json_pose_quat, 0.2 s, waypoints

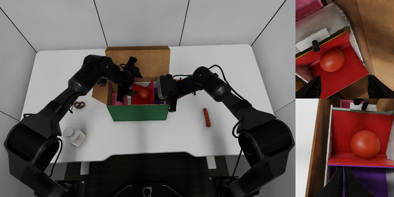R 333 -45 172, 4 66 -75, 99 4 9, 0. L 371 35 218, 20 -45 -87, 88 -31 36, 53. Camera 1 -1 880, 42 -1 -91, -1 -100 0
{"right": {"position": [0.333, -0.045, 0.172], "rotation": [0.223, -0.636, -0.687, -0.273], "gripper": 0.000}, "left": {"position": [0.371, 0.035, 0.218], "rotation": [0.251, 0.809, 0.530, -0.039], "gripper": 0.053}}

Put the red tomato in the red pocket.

{"left": {"position": [0.379, 0.041, 0.223], "rotation": [0.300, 0.843, 0.446, 0.003], "gripper": 0.012}}
